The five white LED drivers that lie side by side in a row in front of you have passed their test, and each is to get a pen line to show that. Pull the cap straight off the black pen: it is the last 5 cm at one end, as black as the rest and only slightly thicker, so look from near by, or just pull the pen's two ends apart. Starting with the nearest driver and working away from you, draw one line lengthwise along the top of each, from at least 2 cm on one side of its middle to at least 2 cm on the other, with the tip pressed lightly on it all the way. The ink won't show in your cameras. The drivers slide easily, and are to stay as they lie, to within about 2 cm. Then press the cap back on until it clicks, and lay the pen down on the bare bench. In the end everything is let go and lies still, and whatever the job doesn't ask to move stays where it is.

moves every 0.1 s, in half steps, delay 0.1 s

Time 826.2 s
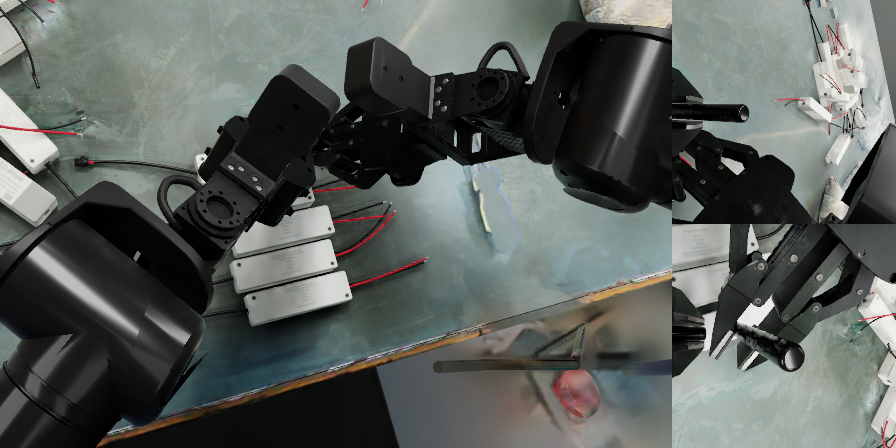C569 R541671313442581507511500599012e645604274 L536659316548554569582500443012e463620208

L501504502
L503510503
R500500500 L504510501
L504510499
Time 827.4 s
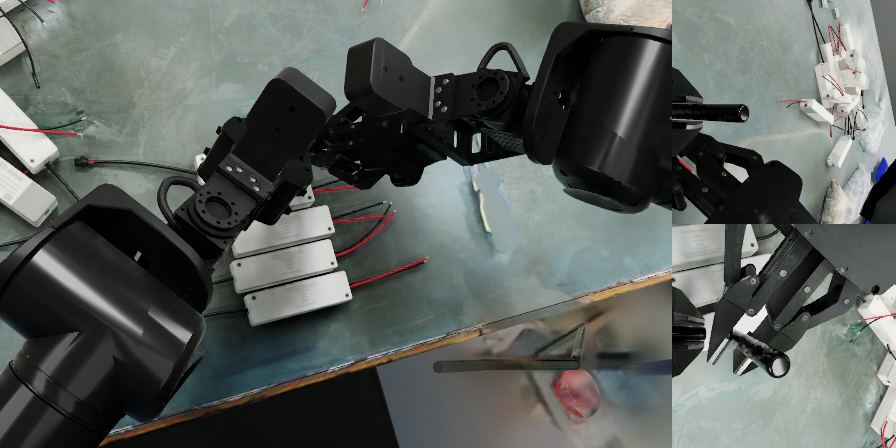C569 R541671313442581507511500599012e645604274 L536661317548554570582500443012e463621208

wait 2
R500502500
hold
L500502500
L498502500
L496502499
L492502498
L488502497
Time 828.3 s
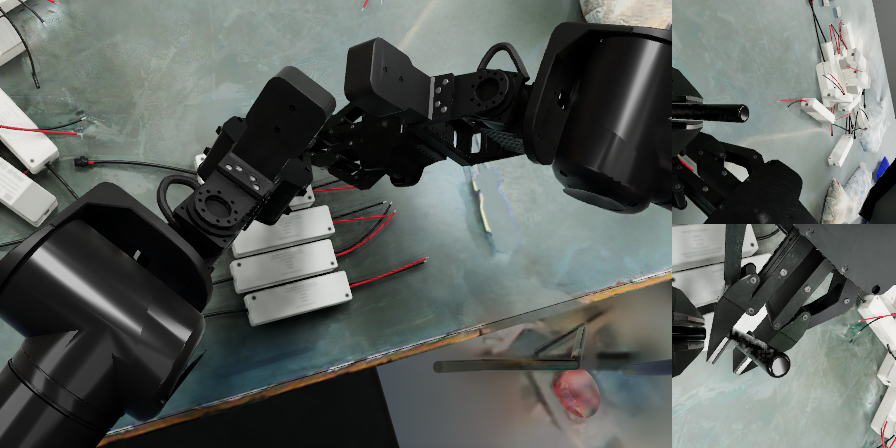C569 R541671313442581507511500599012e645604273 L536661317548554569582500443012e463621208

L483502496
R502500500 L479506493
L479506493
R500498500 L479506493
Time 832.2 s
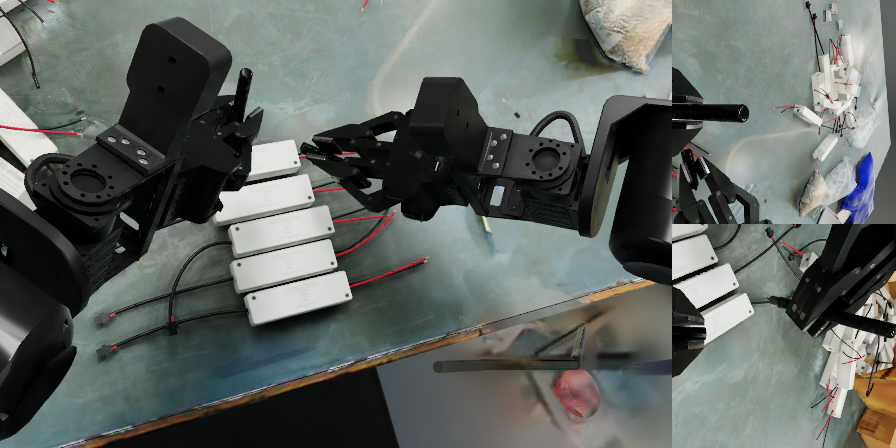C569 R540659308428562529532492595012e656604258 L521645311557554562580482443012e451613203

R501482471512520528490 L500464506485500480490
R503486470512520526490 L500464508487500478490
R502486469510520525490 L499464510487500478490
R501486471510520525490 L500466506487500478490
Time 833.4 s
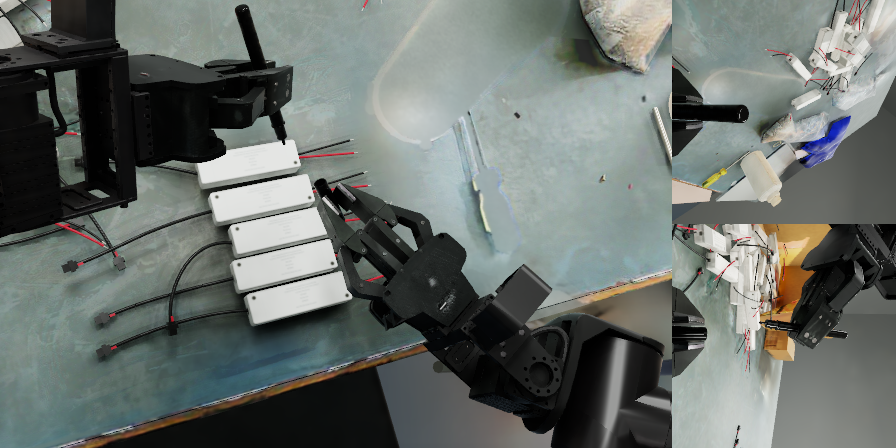C569 R540648295430509570571498571012e654613227 L526628311579541545560435454012e458617214

R495482503504506507490 L516498500497500495490
R495484503502506507490 L516498500497500495490
R495484503502504509490 L519500499497500495490
R495486503502504507490 L515500500e497498503
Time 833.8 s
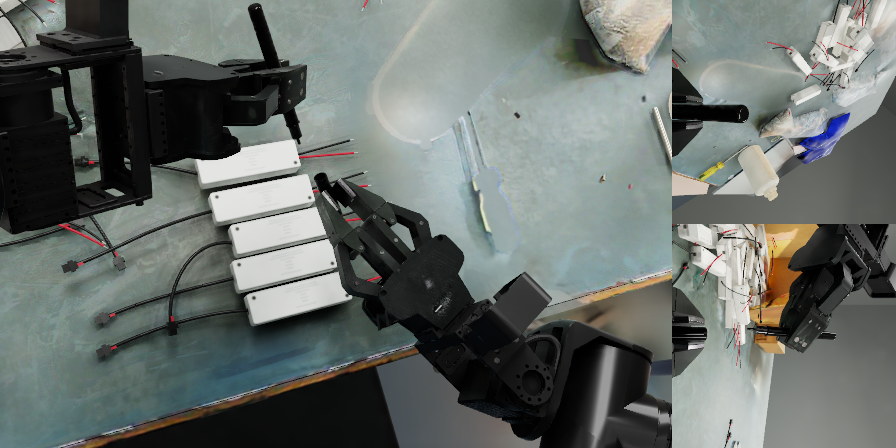C569 R539645295432505573573500568012e652614225 L528628312580540544558432455012e459617215

R498492501 L509500498e493496502
R498492501
R500494502
R500494502
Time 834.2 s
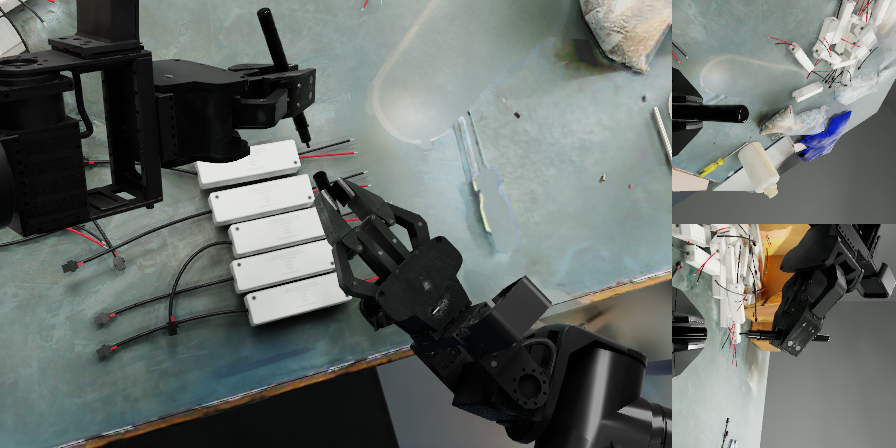C569 R539645295433503574574501567012e651615225 L530628311581539544557431456012e459617215

R500494502
R500494502
R500494502
R500496502
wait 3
L499500498500498498490
L497502495501494494490
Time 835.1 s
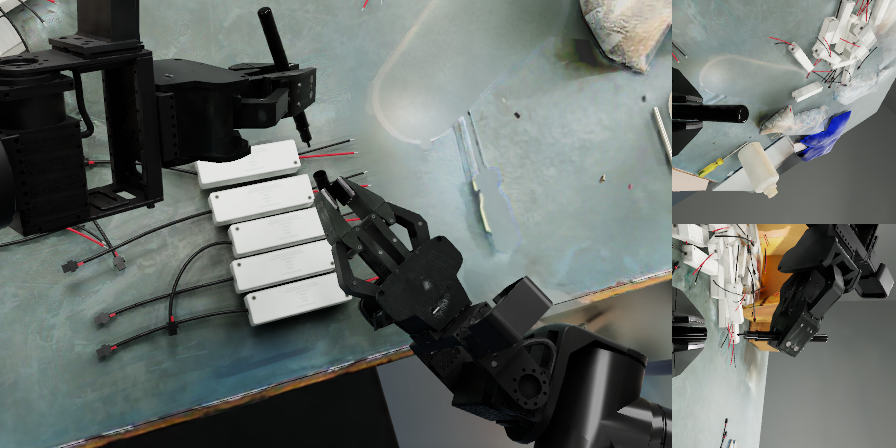C569 R539644295433503574574501567012e651615224 L530628311581539544557431456012e459617215

L500508492
L504510491
L506508491
L506510491
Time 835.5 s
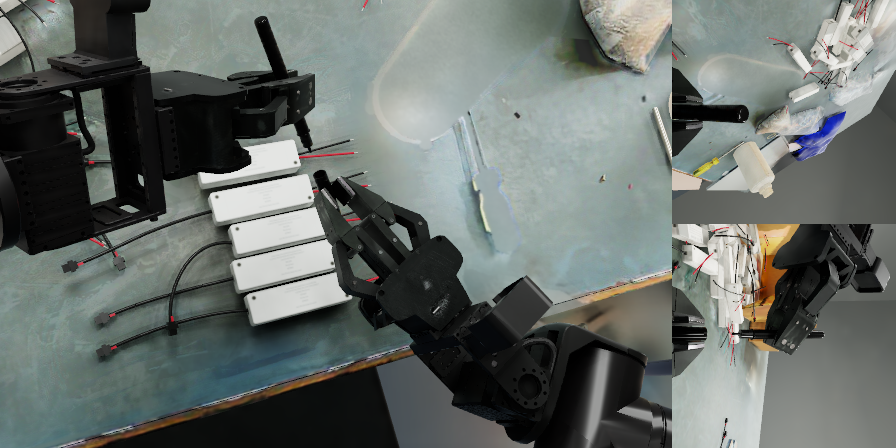C569 R539644295433503574574501567012e651615224 L530629310581537546557430457012e460618212

L506510491
L506510491
L506512491
L506510491
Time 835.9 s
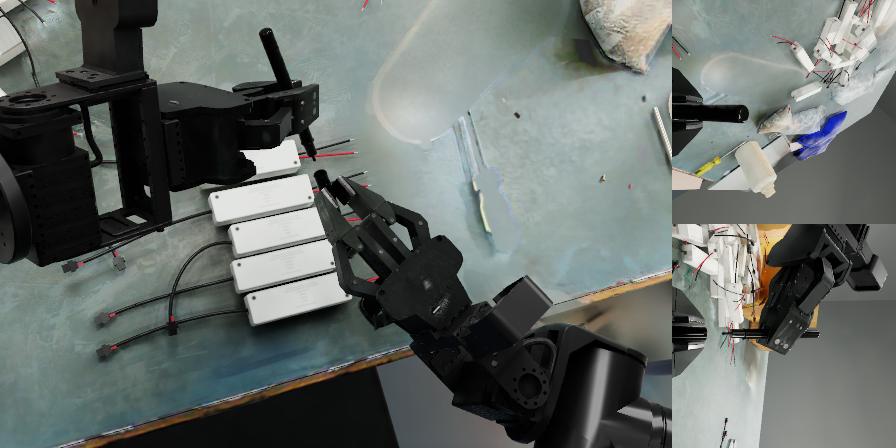C569 R539644295433503574574501567012e651615224 L531631309581537546557430457012e460619210

L506510491
L506512491
L506512491
L506510491
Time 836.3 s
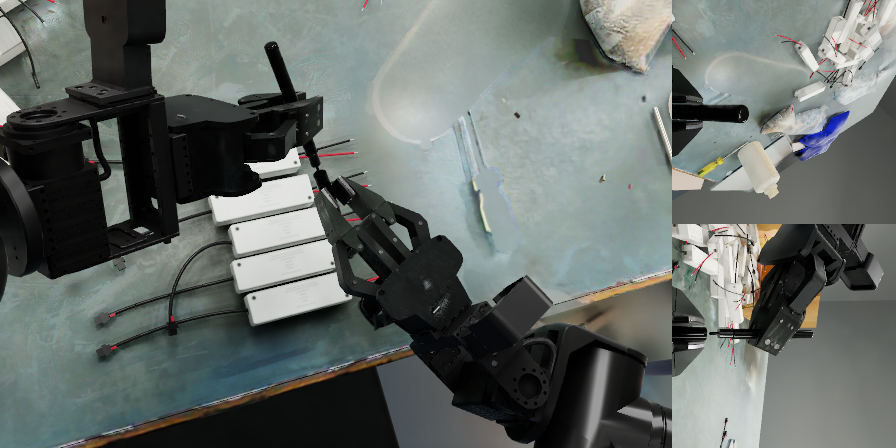C569 R539644295433503574574501567012e651615224 L533633307581537546557430457012e461619208

L506510491
L506510491
L506510491
L507514489
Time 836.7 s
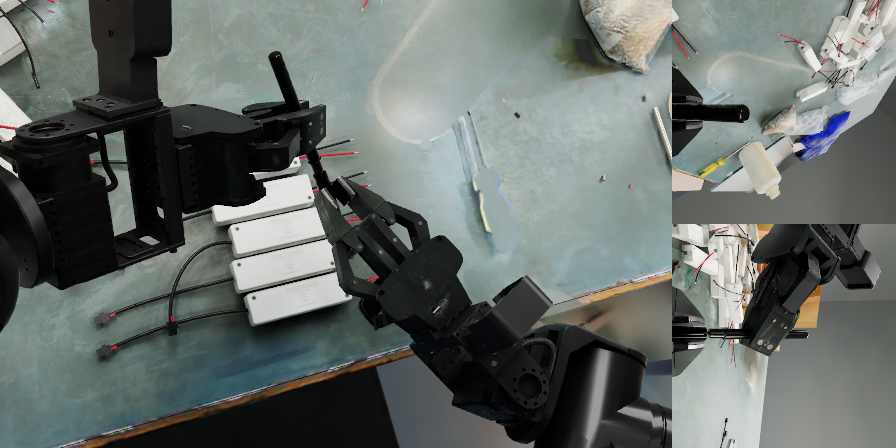C569 R539644295433503574574501567012e651615224 L534635306581537546557430457012e461620207

L506510491
L506510491
L506512491
L506512491
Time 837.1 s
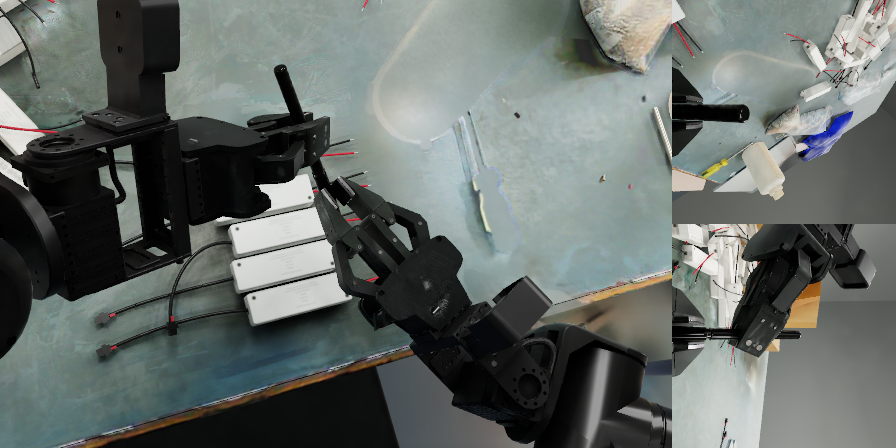C569 R539644295433503574574501567012e650615224 L535636305581537546557430457012e462620205

L507512489
L510514486
L510516486
R500496500 L513518483
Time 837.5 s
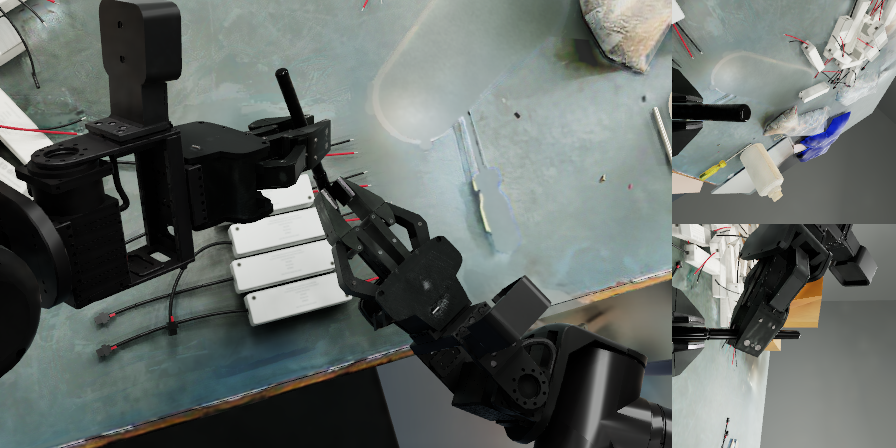C569 R539645295433504574574501567012e651615224 L535637304580536548557431456012e462621203

R500494502 L513520481
R500494502 L516522479
R498492501 L516522477
R498490501 L517524475
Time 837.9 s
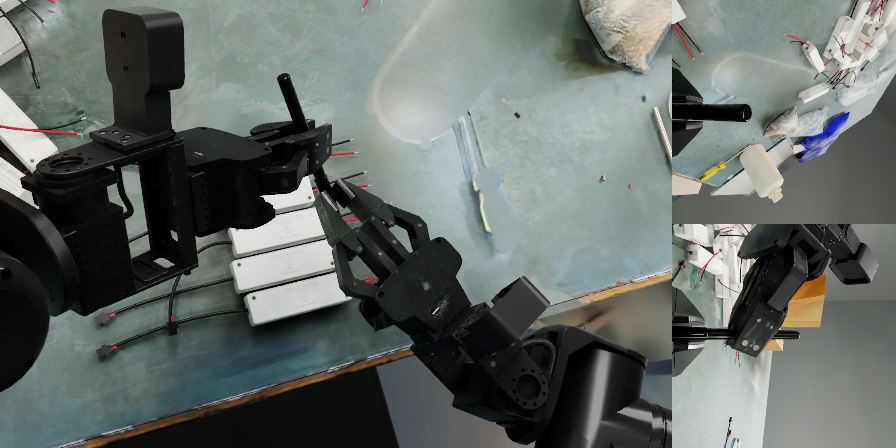C569 R539646295433505574574501567012e651615224 L536638304580536549558431456012e463621202

R498488501 L500500500500500500490
R497486503 L500500500
R497486503
R498490501 L501506496
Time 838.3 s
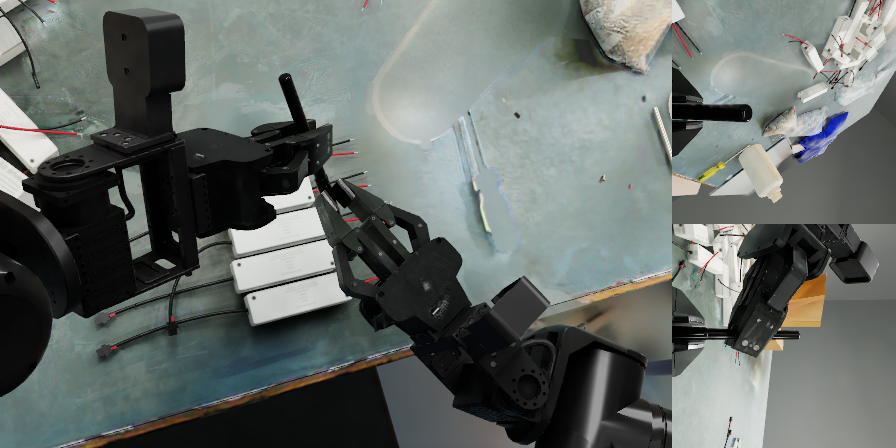C569 R539646295433504574575501567012e651615224 L536638304580535549557431456012e463621202

R498490501 L495498503
R498492501 L490490508
L492496506
L495502505
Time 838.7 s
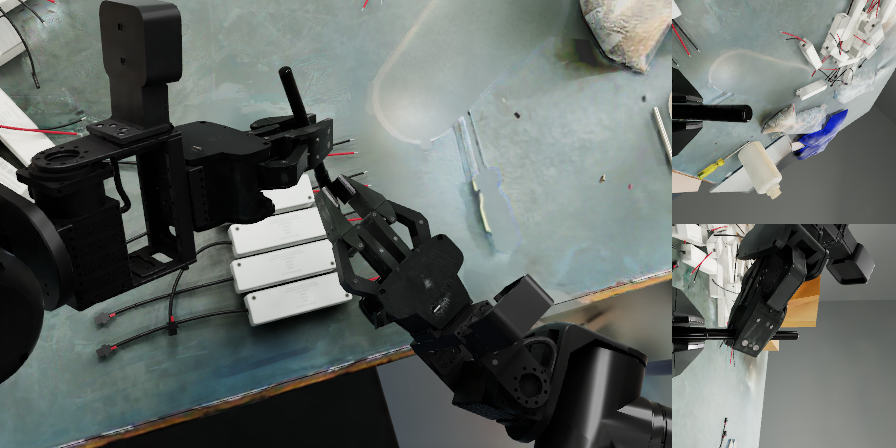C569 R539644295433503574574501567012e651615225 L536636305580535548557431455012e462621203

R500506498 L495506503
R500506498 L495506503
R500506498 L496506501
R500506498 L496506501
R500504498 L495504503
L495504503
L495500503
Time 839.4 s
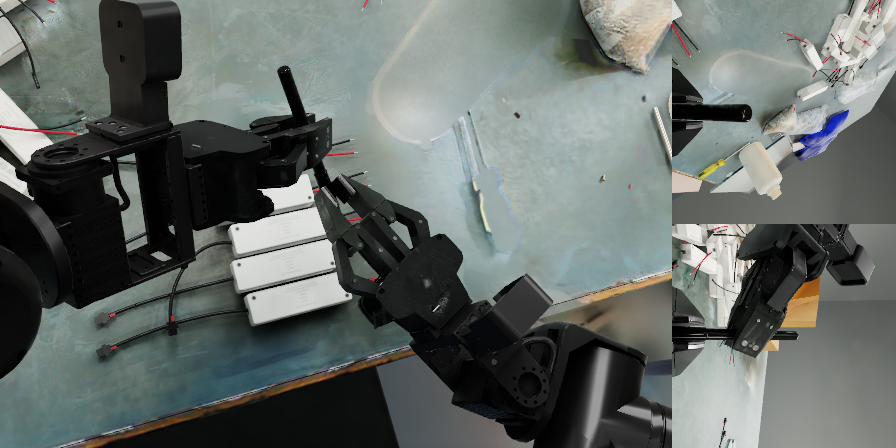C569 R539644295433503574574501567012e650615225 L535637305580535548557431456012e462621204

L495498505
L495498505
L495498505
L495498505
L495498505
L495498505
L495498505
L495498505
L495498505
L495500503502498500533
L497502503502498500533
